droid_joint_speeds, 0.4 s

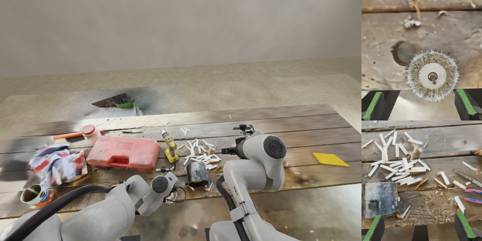R joints -4 -64 -7 -161 -3 126 -4, 345 -364 389, 48 0 -88, -2 -100 -1, 85. L joints 11 -14 -66 -162 -5 163 -50, 272 14 90, 22 3 -98, 2 -100 -2, 86. Camera -40 -69 1083, 67 -5 -74, -8 -100 -1

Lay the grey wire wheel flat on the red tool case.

[0.00, 0.00, 0.00, 0.00, 0.00, 0.00, 0.00, 0.01, 0.61, 0.07, -0.60, 0.03, 0.17, 0.08, -0.16, 0.00]
